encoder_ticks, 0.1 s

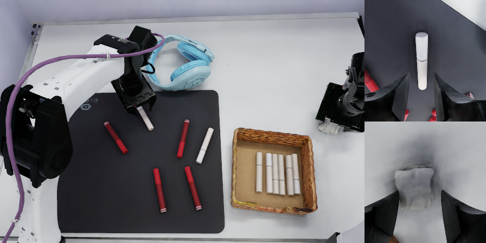R joints -13 106 64 -26 7 9, 361 -400 18, 34 -20 -92, -39 -92 6, 61. L joints -23 126 104 -61 -9 -53, 397 138 38, 15 11 -98, 51 -86 -2, 34. Camera 10 -17 737, 44 5 -89, 2 -100 -4
1901,3249,2775,1752,2128,2147,61,1785,3487,3227,1352,1942,1448,34

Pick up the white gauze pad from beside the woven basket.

1906,3263,2777,1766,2107,2143,63,1783,3486,3227,1354,1940,1446,34
